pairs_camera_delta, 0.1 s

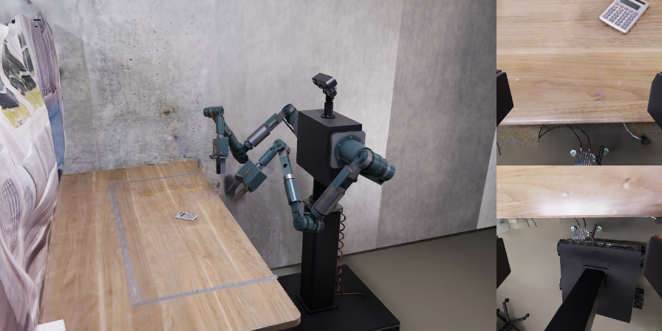R -129 25 2084, 2 100 -1, -27 1 96, 80. L -61 122 1861, -67 74 6, -29 -33 90, 80. Base. Camera 867, 0 -94 -34

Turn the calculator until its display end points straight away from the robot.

R: position x=+0 y=+0 z=+0 | L: rotation rx=+0.0 ry=+0.0 rz=+0.1 | base forward=+10 left=+0 turn_left=+0.0
